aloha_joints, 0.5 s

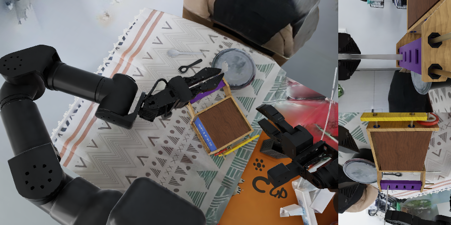R joints -88 -83 93 -118 6 -23 35, 452 -152 239, 40 65 -65, 34 55 76, 56. L joints -75 60 -85 -138 -95 -10 -49, 487 28 276, 83 -52 -22, 53 85 1, 9. Camera 164 18 1035, 19 11 -98, 49 -87 0
[-1.307, 1.053, -1.478, -2.415, -1.661, -0.182, -0.857, 0.09, -1.536, -1.450, 1.630, -2.064, 0.103, -0.393, 0.615, 0.52]

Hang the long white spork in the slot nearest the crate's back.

[-1.191, 1.037, -1.559, -2.349, -1.831, -0.096, -0.819, 0.00, -1.536, -1.450, 1.630, -2.064, 0.103, -0.393, 0.615, 0.52]
